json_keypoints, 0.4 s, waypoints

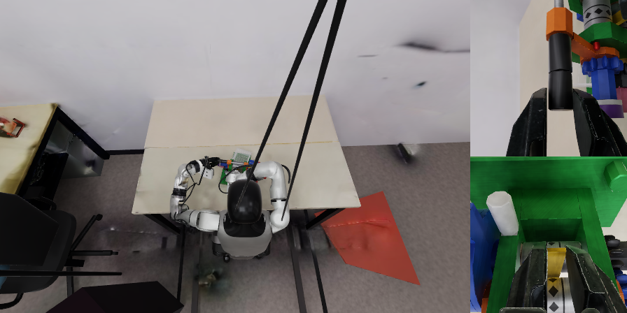R 272 36 116, 46 -9 -88, 18 98 -1, 13. L 316 129 196, 49 -80 -34, -49 7 -87, 17. Camera -179 24 1119, 49 2 -87, 1 -100 -1
{"right": {"points": [217.3, 46.9, 221.9, 269.2, 19.7, 115.9, 275.2, 51.8, 115.6]}, "left": {"points": [256.9, 225.3, 236.5, 306.9, 130.3, 179.8, 324.7, 127.7, 211.8]}}

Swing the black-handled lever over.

{"right": {"points": [217.2, 47.0, 221.9, 270.3, 26.1, 115.9, 273.9, 45.7, 115.7]}, "left": {"points": [253.9, 225.4, 235.7, 308.5, 130.0, 186.8, 318.2, 128.7, 204.2]}}
